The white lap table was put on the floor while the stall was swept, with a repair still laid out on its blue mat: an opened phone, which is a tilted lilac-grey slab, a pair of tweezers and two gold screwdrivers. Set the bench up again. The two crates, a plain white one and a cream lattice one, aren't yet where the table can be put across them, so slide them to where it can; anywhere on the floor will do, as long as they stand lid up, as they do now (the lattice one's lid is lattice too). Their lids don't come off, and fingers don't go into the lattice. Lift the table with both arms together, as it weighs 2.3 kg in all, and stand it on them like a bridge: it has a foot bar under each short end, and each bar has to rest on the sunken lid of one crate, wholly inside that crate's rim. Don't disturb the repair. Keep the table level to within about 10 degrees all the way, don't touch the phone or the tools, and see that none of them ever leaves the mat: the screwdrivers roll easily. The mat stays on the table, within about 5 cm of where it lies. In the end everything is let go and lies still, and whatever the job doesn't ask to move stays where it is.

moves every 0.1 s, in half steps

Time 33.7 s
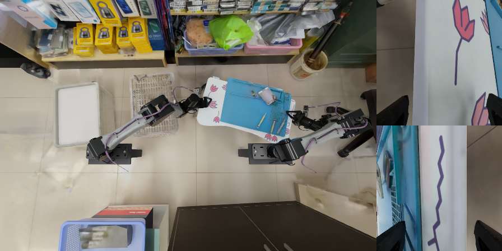C581 R659768309439554559555582482063 L528767335574554541564426481072

R506496521505504497500 L507516492
R511494518505504497500 L501516490
R510494516505502497460 L498514491497500503460
R510494516503502497460 L498514491497500503460
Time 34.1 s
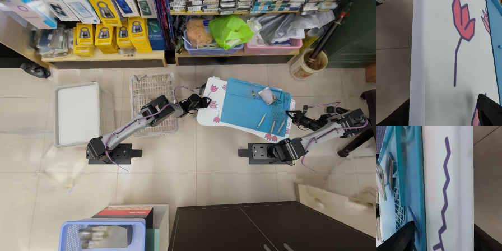C581 R659767310439552560553583482045 L529767335574554540564426482051

R512498514504502493460 L498512491498500501460
R515502513503500490460 L503510490501502504460
R515502513503500490460 L503510489500502506460
R515502513503500490460 L503510490502502507460
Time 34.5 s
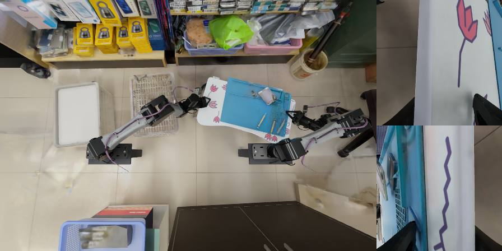C581 R659767310439552560553583482043 L529768335574553540563424483047

R515502513503500490490 L503510489502504507490
R515502513503500490490 L503510490502502507490
R515502513503500490490 L503510489502502507490
R515502513503500490490 L503510490502502507490
R515502513503500490490 L503510490502502507490
R515502513503500490490 L503510490502502507490
R515502513503500490490 L503510490502504507490
R515502513503500490490 L503510490502504507490
R515502513503500490490 L503510490502502507490
R515502513503500490490 L503510490502502507490
R515502513503500490490 L503510489502504507490
R515502513503500490490 L503510490502504507490
R513498512505500491490 L503504490502502507490
R512494514505498491490 L503500490503502505490
R509480513505498491490 L502488492503502505490
R507468512506498493490 L502474494505502504490
R503448511508498494490 L501452496508502502490
R502428513509496497490 L506430500508500500490
